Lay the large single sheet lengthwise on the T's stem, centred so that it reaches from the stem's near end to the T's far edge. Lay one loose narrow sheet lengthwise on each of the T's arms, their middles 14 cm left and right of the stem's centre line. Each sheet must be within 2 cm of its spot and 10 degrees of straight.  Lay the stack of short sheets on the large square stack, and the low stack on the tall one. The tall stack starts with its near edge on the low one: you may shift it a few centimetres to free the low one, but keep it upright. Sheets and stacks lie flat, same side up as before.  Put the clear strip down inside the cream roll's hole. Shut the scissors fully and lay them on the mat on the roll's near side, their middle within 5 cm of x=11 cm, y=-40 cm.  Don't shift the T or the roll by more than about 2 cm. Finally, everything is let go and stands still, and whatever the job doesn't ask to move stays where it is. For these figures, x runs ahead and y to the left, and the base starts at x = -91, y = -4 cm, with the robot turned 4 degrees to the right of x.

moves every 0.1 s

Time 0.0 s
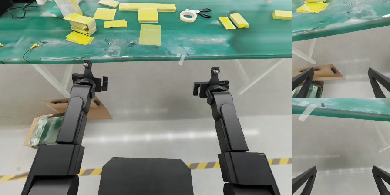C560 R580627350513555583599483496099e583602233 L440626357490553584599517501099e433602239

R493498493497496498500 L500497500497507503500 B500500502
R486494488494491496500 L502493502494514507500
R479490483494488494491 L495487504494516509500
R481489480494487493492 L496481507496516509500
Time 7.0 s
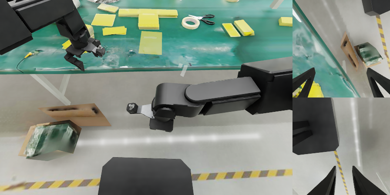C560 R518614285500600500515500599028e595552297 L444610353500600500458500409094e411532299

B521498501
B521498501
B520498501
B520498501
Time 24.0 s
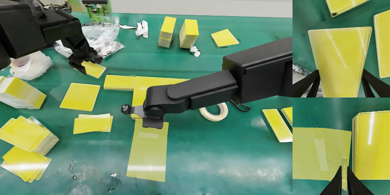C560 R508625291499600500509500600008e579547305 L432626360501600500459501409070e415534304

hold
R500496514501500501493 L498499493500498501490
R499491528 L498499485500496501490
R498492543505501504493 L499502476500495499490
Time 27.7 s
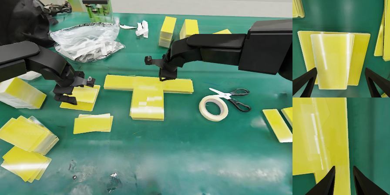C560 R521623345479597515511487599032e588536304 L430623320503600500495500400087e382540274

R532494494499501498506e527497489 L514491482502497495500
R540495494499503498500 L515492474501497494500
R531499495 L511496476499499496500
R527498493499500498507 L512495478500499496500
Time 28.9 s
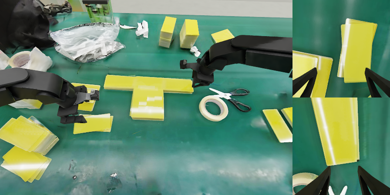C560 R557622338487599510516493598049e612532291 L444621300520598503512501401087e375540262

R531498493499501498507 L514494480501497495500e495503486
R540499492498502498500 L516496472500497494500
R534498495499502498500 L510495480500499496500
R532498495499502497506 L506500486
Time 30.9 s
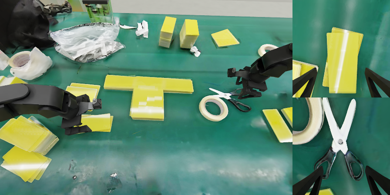C560 R605622327497600500522500597075e629526274 L448624293526596505516500401087e374543258

R517498497
R515498498500502498500
R514498498
R514498497
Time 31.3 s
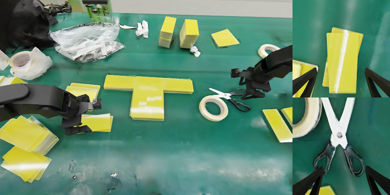C560 R609622326498600500524500597075e630526272 L448624293526596505516500401087e374543258

R513497497
R511497498
R509498499
R507498500
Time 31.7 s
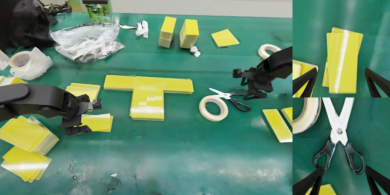C560 R610622326498600500524500597075e631526272 L448624293526596505516500401087e374543258

R506498499
R506497499
R505497499
R504497500
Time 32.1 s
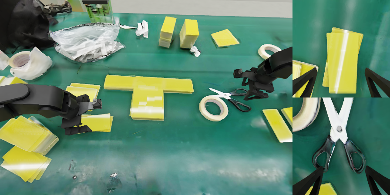C560 R611621326499600500524500597075e631525272 L448624293526596505516500401087e374543258

R502498500
hold
hold
R503505498 L499505498
R504510496 L499508497
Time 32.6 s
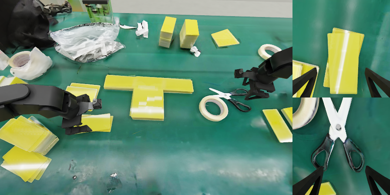C560 R612621326499600501524499597075e631525271 L448624293526596506516502401087e374543258

R504513494499501499500 L498510495
R504511493 L498508496
R503511493 L498506498
R502510495 L499506499
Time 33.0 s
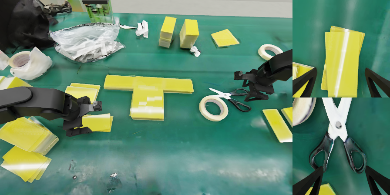C560 R613624325500600502524499597075e631526271 L448626292526596506516501401087e374544258

R502511494 L499508498
R502512493 L499508497
R502511494 L499508497
R502510494 L499506498
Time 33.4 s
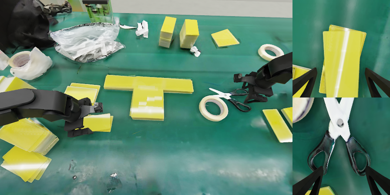C560 R614626324500600501525499597075e631527271 L448629292526596505516501401087e375545258

R501507496 L499504498
R500505496 L499502498
R500504497 L498502498
R500504497 L498501498
R500504497 L498501498
R499504498 L499501498
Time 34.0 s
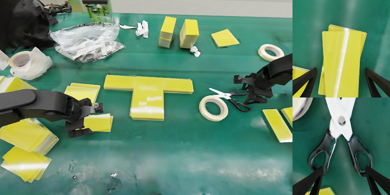C560 R614627323500600501525499597075e631528271 L448629292526596505516501401087e375546258

R499502499
hold
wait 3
R498501500499501500500 L499500500
R498503499 L499501500
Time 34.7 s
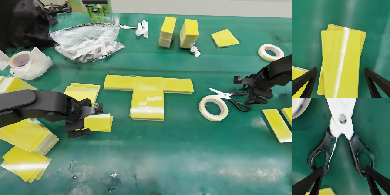C560 R615628323501600500526500597075e631528271 L448630292526596505516501401087e375546258

R496505499
R494506499
R494508500
R494509501
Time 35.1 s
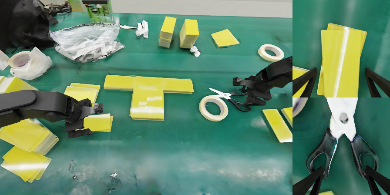C560 R615630322500600500527500596075e630529271 L448630292526596505516501401087e375546258

R495507501
R496503502
R497500503
R496500502
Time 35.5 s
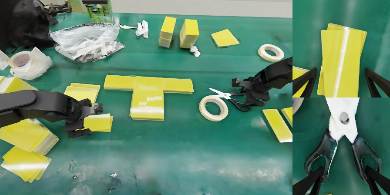C560 R615632322500600500527500596075e630530272 L448630292526596505516501401087e375546258

R496499502500500501460
R495499502500500501460
R495499502500500501460
R496499501500500501460
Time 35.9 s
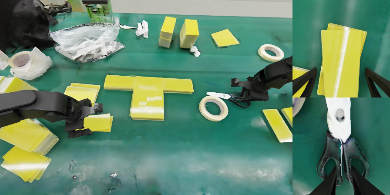C560 R614632322500600500526500596018e630530272 L448630292526596505516501401087e375546258

R498499501500500501475
R499499500500500500490
R500499501500500500490
R499499500500500500490
hold
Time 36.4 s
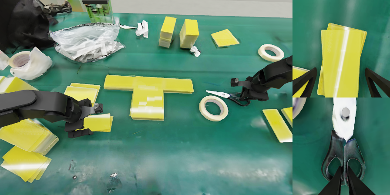C560 R614632322500600500527500596011e630530273 L448630292526596505516501401087e375546258

hold
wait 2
R500492500
R500487501
R500484500
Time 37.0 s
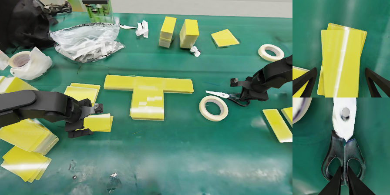C560 R613631322500600498526502596011e630530273 L448630292526596505516501401087e375546258

R502486503
R505487501
R507488499
R507486500
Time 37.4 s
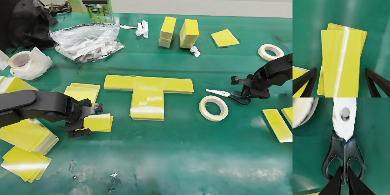C560 R612628322500600498526502597011e630528272 L448630292526596505516501401087e375546258

R506486500
R505487500
R505488500
R506490500
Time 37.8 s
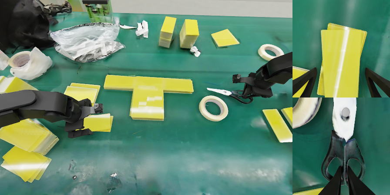C560 R612625322500600498526502597011e631527271 L448630292526596505516501401087e375546258

R506492500
R506494500
R506494500
R506494500
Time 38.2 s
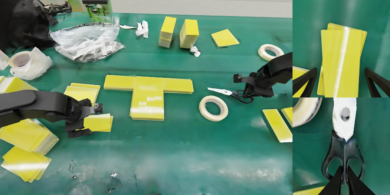C560 R613625322500600498526501597011e631527271 L448630292526596505516501401087e375546258

R505495500
R501497501
R499498501
R499498502
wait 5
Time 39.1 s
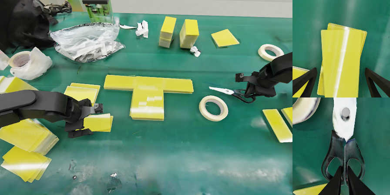C560 R614624322500600499526501596011e632526270 L448630292526596505516501401087e375546258

L501500500
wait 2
L501500500500500501470
L501500500501500501470
L502499500500500500481
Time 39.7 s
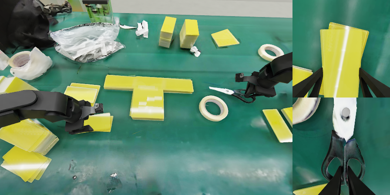C560 R614624322500600499526501596011e632526270 L448630292525597506517502401064e375546258

L502499498500500499494
L502499499500500499494
L501499499500501500494
L500489500500500500504
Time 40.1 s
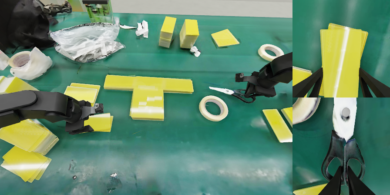C560 R614624322500600499526501596011e632526270 L448630292525597505517501401064e375546258

L501478500
L502480501
L500486504
L498492504
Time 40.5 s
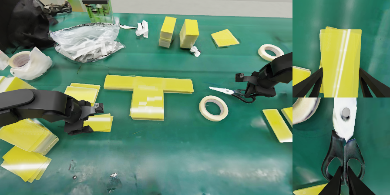C560 R614624322500600499526501596011e632526270 L449627290526597503516499401064e375545258

L498493504
L498493504
L498493504
L499494504
L500496502
L500498500
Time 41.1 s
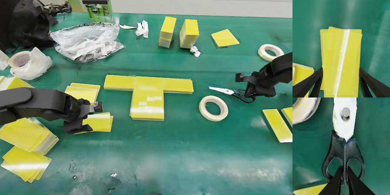C560 R614624322500600499526501596011e632526270 L449626291526597505517500401064e374544258

hold
hold
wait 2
L500507501
L500513501
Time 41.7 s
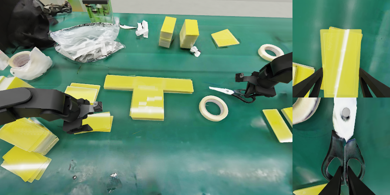C560 R614624322500600499526501596011e632526270 L449626292526596506516502401064e374544258

L500518500
L498516498
L500512497
L499509497
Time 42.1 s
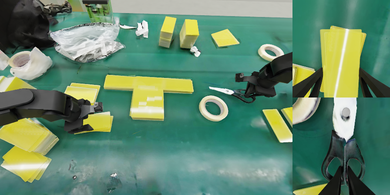C560 R614624322500600499526501596011e632526270 L448628292526596507516502401064e374545258

L499508498
L499508498
L499506498499500501521
L500504498499500501521
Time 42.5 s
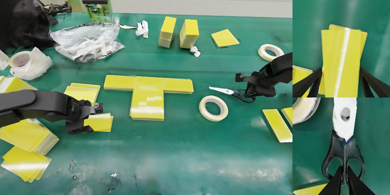C560 R614624322500600499526501596011e632526270 L448630292526597506517502401075e375546258

L500502499499500500516
hold
hold
hold
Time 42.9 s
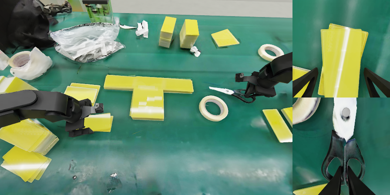C560 R614624322500600499526501596011e632526270 L448630292525597506517501401083e375546258

hold
L500489499
L500480499
L500481502
L501485503503501499500
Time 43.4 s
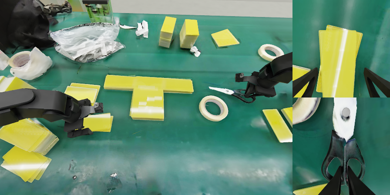C560 R614624322500600499526501596011e632526270 L448628291525597503517499401083e374545258

L500491503
L501492502
L500492502
L501492501
L500493502
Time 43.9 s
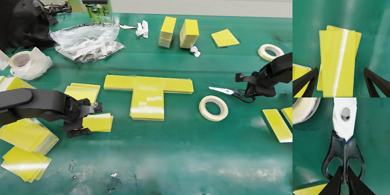C560 R614624322500600499526501596011e632526270 L448627291526597504517499401083e374544258

L501495502
L500497502
hold
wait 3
L500502502
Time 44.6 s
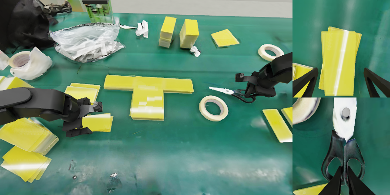C560 R614624322500600499526501596011e632526270 L449626291526596505516500401083e374544258

L500505502
L500508503
L500510503
L498512503
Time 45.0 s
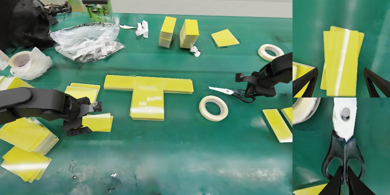C560 R614624322500600499526501596011e632526270 L448626292526596506516502401083e374544258

L499510502
L501508500
L500507499
L500507499
L500507500
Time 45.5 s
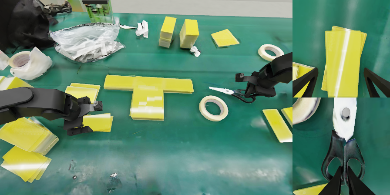C560 R614624322500600499526501596011e632526270 L448627293526596507517502401083e374545258

L500507500
L500505499
L500503498
L500502498
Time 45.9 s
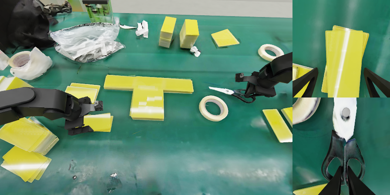C560 R614624322500600499526501596011e632526270 L448628293526596506517502401083e375545258

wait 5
L500502499
L500504499
L500503499
hold
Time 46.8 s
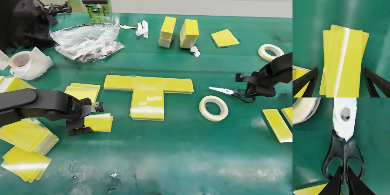C560 R614624322500600499526501596011e632526270 L448629293526597506517501401083e375546258

hold
hold
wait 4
L500499501500500501474
L500499501500500501474
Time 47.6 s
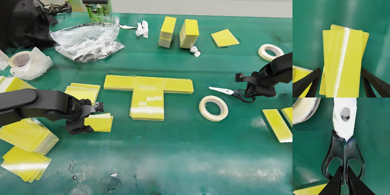C560 R614624322500600499526501596011e632526270 L448630293525597505517501401069e375546259

L501499501500500500484
L500499500500500500494
L500500500500500500494
L500499500500500500494
L500489500500500500504
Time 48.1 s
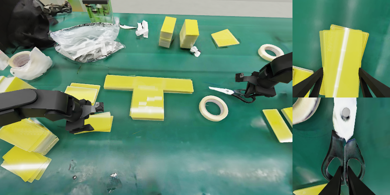C560 R614624322500600499526501596011e632526270 L448630293525597505517500401064e375546259

L500479500
L501481502
L501487501
L500493500
